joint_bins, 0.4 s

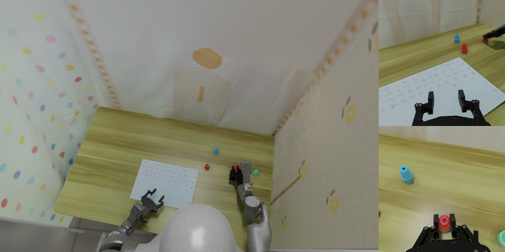R joints -20 11 -5 -109 6 32 5, 428 -181 34, 80 18 -57, 22 -98 0, 18. L joints 54 17 -6 -112 -10 -19 -30, 253 175 79, 82 -52 -25, -54 -84 0, 42. Camera 46 33 1300, 42 3 -91, 10 -99 2

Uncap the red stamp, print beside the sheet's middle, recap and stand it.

128 127 128 129 128 127 127 139 128 128 128 128 128 127 128 154
